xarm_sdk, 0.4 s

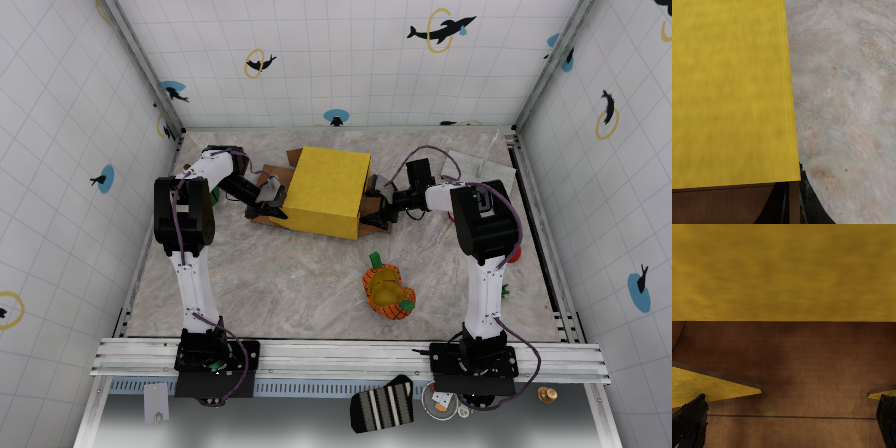R 413 -62 42, 13 86 -49, 98 -18 -5, 91. L 361 169 83, -20 -73 -66, -97 25 1, 3. Camera -165 -14 946, 50 4 -87, 2 -100 -3
right.set_servo_cartesian([413.1, -62.2, 42.4, -174.5, -60.6, 75.0])
right.set_gripper_position(843)
left.set_servo_cartesian([360.9, 169.1, 82.7, 178.8, -49.0, -103.5])
left.set_gripper_position(24)

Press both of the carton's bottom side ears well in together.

right.set_servo_cartesian([418.3, -73.5, 47.4, -177.4, -61.4, 77.5])
right.set_gripper_position(849)
left.set_servo_cartesian([362.4, 167.0, 78.8, 177.0, -49.7, -102.1])
left.set_gripper_position(0)
